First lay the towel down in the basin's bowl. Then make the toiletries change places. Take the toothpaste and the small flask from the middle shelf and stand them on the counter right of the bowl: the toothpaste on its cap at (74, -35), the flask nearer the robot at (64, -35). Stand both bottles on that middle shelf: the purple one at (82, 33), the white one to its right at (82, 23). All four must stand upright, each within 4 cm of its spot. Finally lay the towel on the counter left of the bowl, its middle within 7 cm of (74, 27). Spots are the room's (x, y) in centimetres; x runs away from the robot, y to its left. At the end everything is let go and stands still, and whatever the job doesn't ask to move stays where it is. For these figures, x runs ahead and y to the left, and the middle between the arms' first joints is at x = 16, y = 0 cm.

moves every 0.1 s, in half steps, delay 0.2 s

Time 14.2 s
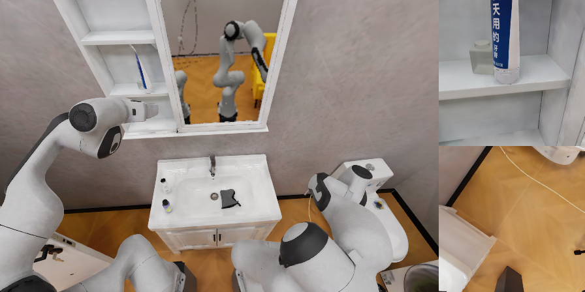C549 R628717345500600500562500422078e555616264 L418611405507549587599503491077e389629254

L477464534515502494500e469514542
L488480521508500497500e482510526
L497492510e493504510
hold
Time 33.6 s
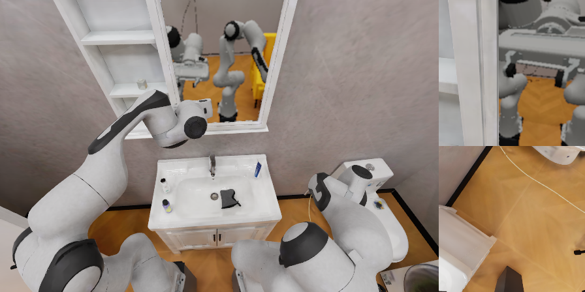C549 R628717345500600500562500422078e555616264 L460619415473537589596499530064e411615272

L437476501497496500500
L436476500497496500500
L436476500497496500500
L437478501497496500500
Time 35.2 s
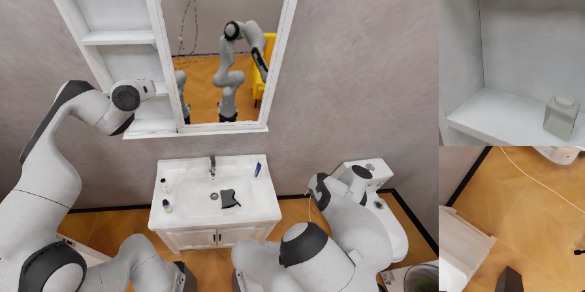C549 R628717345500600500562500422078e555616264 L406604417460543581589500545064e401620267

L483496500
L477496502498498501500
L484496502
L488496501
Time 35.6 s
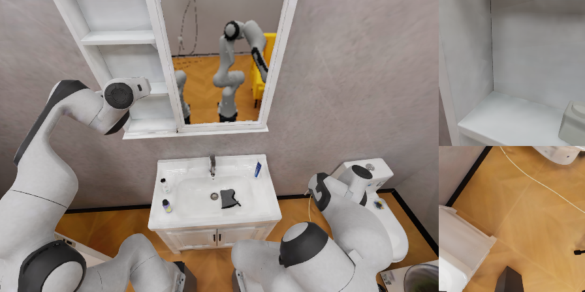C549 R628717345500600500562500422078e555616264 L402603417459543580589500546064e401620267

L487496502499500498500
L486496501
L488496501500500500500
L496498501
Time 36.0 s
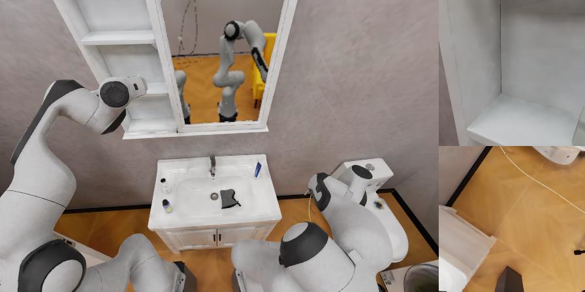C549 R628717345500600500562500422078e555616264 L398603417458544580589500547064e400620267

hold
hold
hold
hold
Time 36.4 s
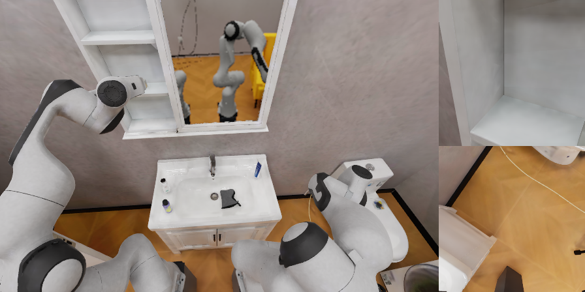C549 R628717345500600500562500422078e555616264 L397602418458544580588500547064e400620267

L510504510497514500500
L518508522496528498500
L520512528495536496500
L518508524496536498500
L522508524496536498500
L522508526496536498500
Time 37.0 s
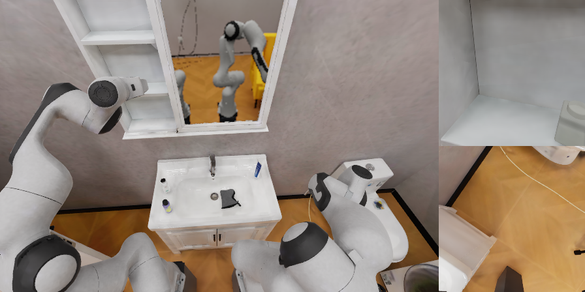C549 R628717345500600500562500422078e555616264 L401604422474546585596500529064e395622270

L520510528496536498500
L520510528496536498500
L523512532494536499500
L522512538496536501500
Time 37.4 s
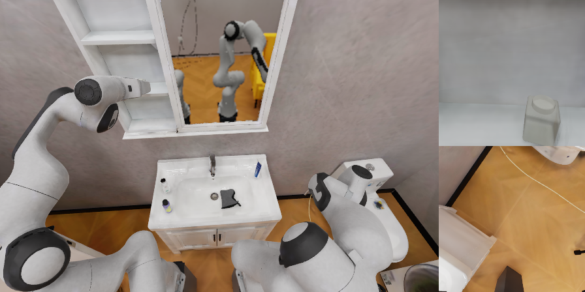C549 R628717345500600500562500422078e555616264 L406606427496548588600500505064e387626276

L519512543497524500500
L511510539499512498500
L509508533500506500500
L506504523
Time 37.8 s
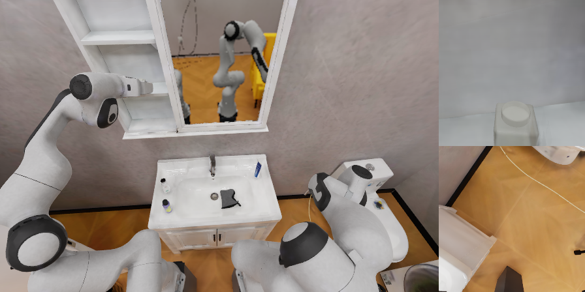C549 R628717345500600500562500422078e555616264 L410609435513550586599500485064e381631285

L502504520
L503504518
L504504519
L504504516
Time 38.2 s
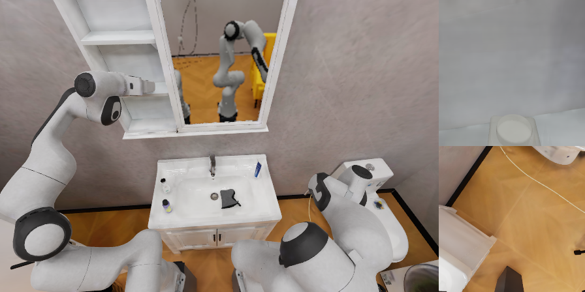C549 R628717345500600500562500422078e555616264 L410610439515550586599500483064e381632290

L502502516
L503504515
L503504515
L501502509499500498460
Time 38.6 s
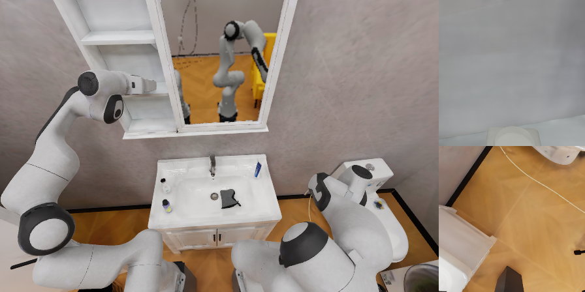C549 R628717345500600500562500422078e555616264 L411611442515550586599500483064e382632292

L500500503499500498460
L501500502498502501460
L503500500498502501469
L503500500499500498469
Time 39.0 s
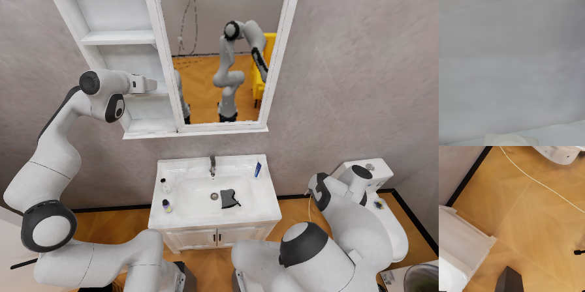C549 R628717345500600500562500422078e555616264 L411611443515550586599500483032e382632294

L501500502499500498469
hold
hold
hold
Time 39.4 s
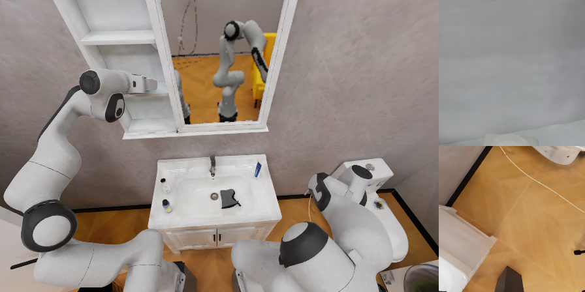C549 R628717345500600500562500422078e555616264 L411611444515550585598500483032e382631294

hold
L496488474
L491474447
L491478450
L491494450
L496504446
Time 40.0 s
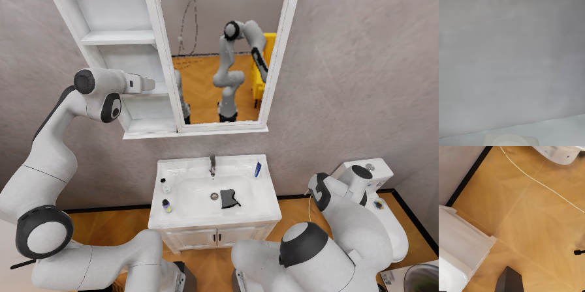C549 R628717345500600500562500422078e555616264 L410608438515550585599500483032e381631290

L489496424
L485494417
L517502431500496500490
L538508443500494500490
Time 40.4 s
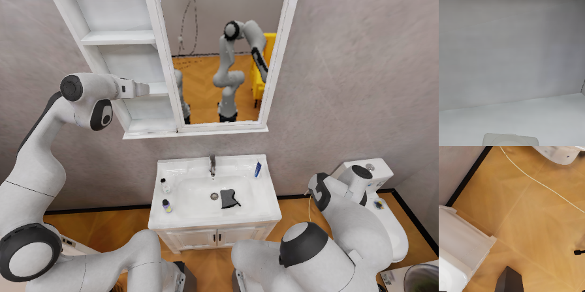C549 R628717345500600500562500422078e555616264 L408607426515550585598499483032e379633280

L560512467501492502490
L565512485501490502490
L568516498501490502490
L570516499501490502490
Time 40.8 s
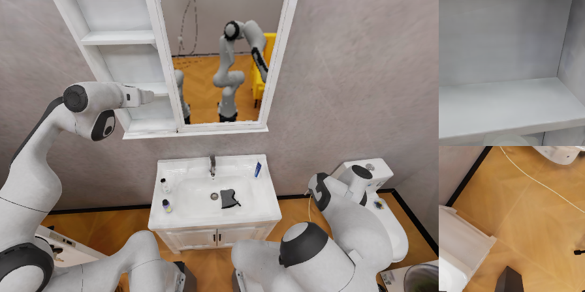C549 R628717345500600500562500422078e555616264 L416608417512551585599499486032e380632271

L566516496502490499490
L565518498502490499490
L566518496503492500490
L565518498503492500490
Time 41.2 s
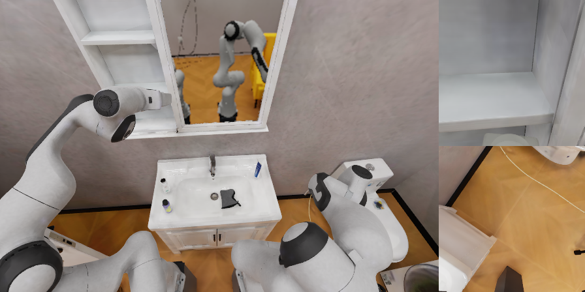C549 R628717345500600500562500422078e555616264 L431612417506551586600499493032e387627271

L564522496501492502490
L564522496501492502490
L565524495502492499490
L564524496502492499490
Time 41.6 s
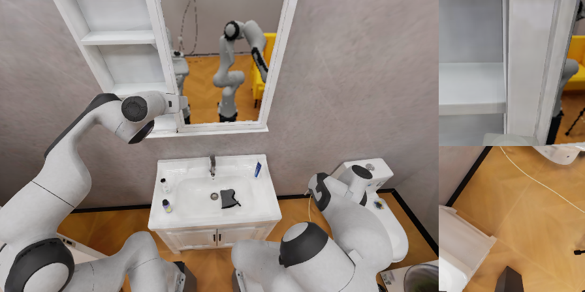C549 R628717345500600500562500422078e555616264 L445617417502551586600500498032e395622271

L561528496501494502490
L562528497501494502490
L561530496503494500490
L559530497503494500490
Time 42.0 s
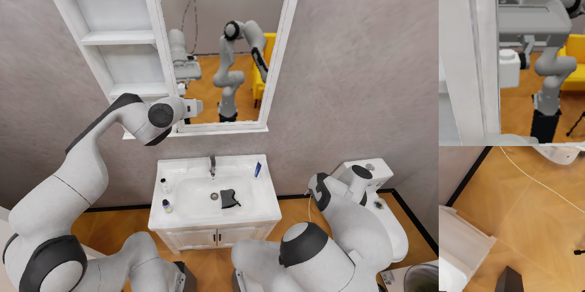C549 R628717345500600500562500422078e555616264 L458622416498551586600500503032e402618273

L560532494502494499490
L560532494
L558534495501496502490
L558536495501496502490
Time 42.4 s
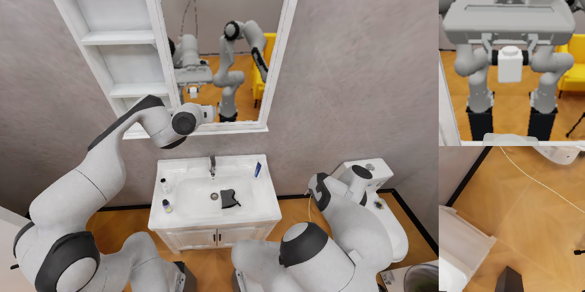C549 R628717345500600500562500422078e555616264 L471629416495551586600499506032e409616275

L555538495
L557538493503496500490
L554540493
L554542493500496500490
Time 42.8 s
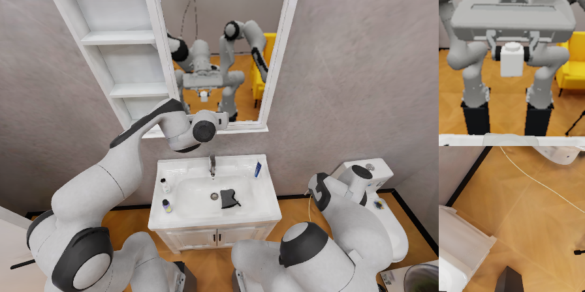C549 R628717345500600500562500422078e555616264 L483637415493551586600500508032e416614279

L554544493
L551542493
L553544494
L550546494
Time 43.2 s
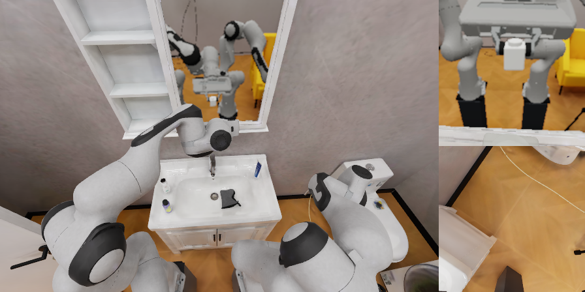C549 R628717345500600500562500422078e555616264 L495647414491551585599500510032e423613282

L550546494
L550546494
L547548493
L547550493
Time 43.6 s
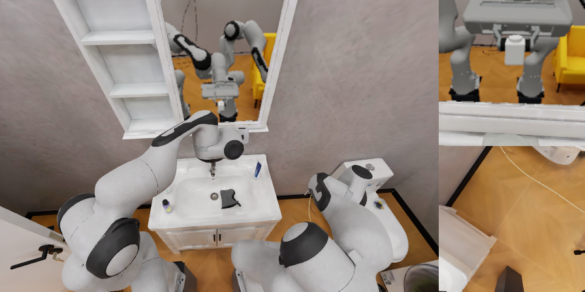C549 R628717345500600500562500422078e555616264 L505657412491551585599500510032e430613286

L546550492
L544550493
L543552494503502500490
L544552493
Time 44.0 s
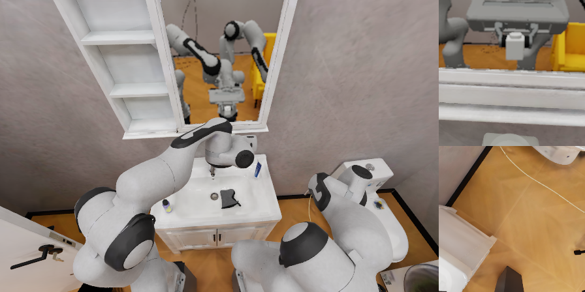C549 R628717345500600500562500422078e555616264 L515668411491551585599500510032e437613289

L543554491502504499490
L540556491
L539556492502504499490
L539556492
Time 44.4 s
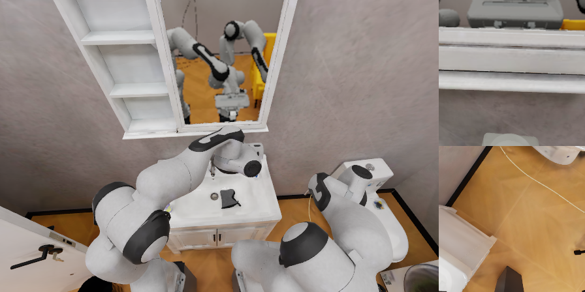C549 R628717345500600500562500422078e555616264 L524680409492551586600500509032e445615293

L539556492502504499490
L537556493503506500490
L537556493502506499490
L539558492
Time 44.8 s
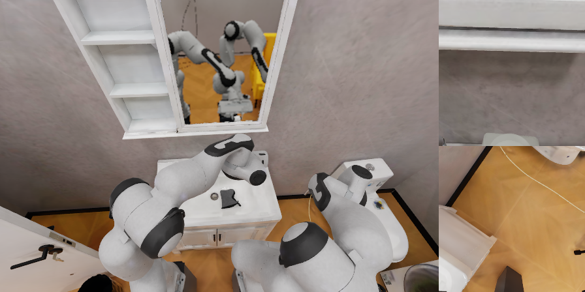C549 R628717345500600500562500422078e555616264 L531692407494551586600500506032e453617297

L539558492502504499490
L537558493502506499490
L535558494502508499490
L534558495502506499490
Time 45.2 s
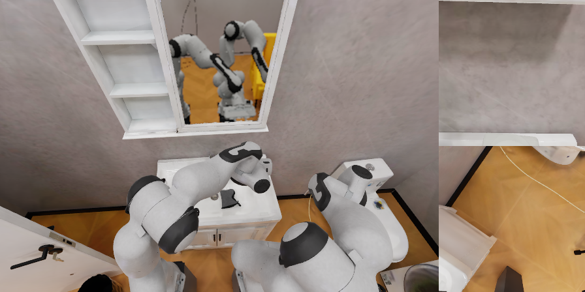C549 R628717345500600500562500422078e555616264 L539705405497550586600500504032e462621300

L534560495502506499490
L534562495500508497490
L533562498500508497490
L532562499500508497490
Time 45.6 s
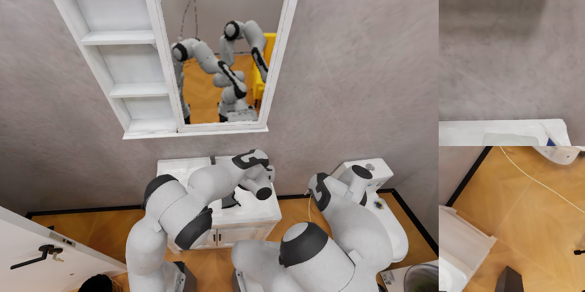C549 R628717345500600500562500422078e555616264 L546718404501550586600500499032e470626303

L532562499500508497490
L532562499500508497490
L530562503500510497490
L530564503500510497490
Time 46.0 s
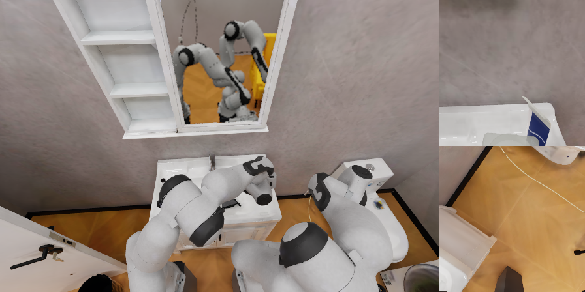C549 R628717345500600500562500422078e555616264 L552731404506550586600499494032e479633307

L528564505499510496490
L526564506499510496490
L526564506501512494490
L525566507501512494490
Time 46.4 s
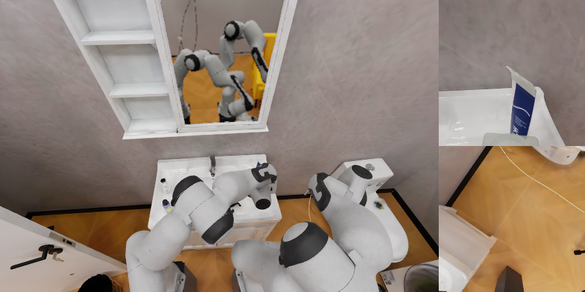C549 R628717345500600500562500422078e555616264 L557745404512550586599497488032e486642311

L525566507499512496490
L523564508499512496490
L520564510499512496490
L519568509498512494490
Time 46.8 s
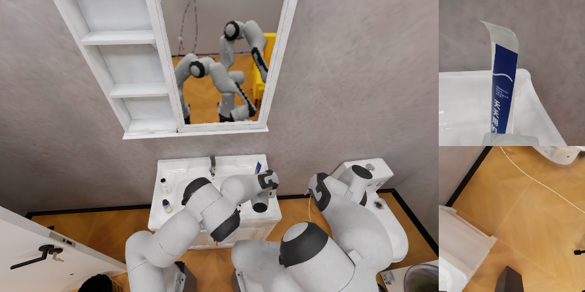C549 R628717345500600500562500422078e555616264 L562759405520550584598495480032e492652315

L514540505498506497490
L508532504499504498490
L507530500499504498490
L507544500
